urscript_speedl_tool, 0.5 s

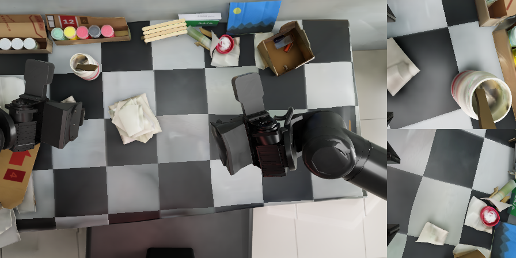R 153 742 36, -9 95 28, 96 0 30, 75. L -286 839 73, 5 96 29, 98 1 -21, 105. Camera 872, 7 100 2, 100 -7 0

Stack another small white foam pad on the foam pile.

speedl(in_tool([-0.005, 0.023, -0.006, 0.00, 0.00, 0.00]), a=5) # right
rq_move(70) # right
speedl(in_tool([0.000, 0.000, 0.000, 0.00, 0.00, 0.00]), a=5) # left
rq_move(0) # left
